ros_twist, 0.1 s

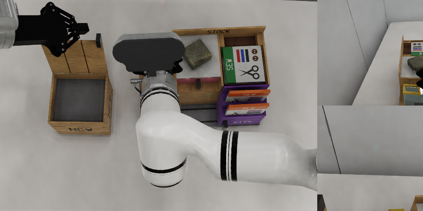R 482 28 170, 71 6 -71, 9 -100 0, 23. L 497 161 234, 36 -72 -60, -93 -32 -18, 0. Camera 165 10 905, 28 1 -96, 5 -100 0

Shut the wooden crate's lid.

right_twist: {linear: {x: 0.000, y: -0.132, z: 0.109}, angular: {x: -0.05, y: 0.35, z: -0.02}}
right_gripper: {position: 0.062}
left_twist: {linear: {x: 0.019, y: -0.043, z: -0.039}, angular: {x: 0.00, y: 0.00, z: 0.00}}
left_gripper: {position: 0.000}
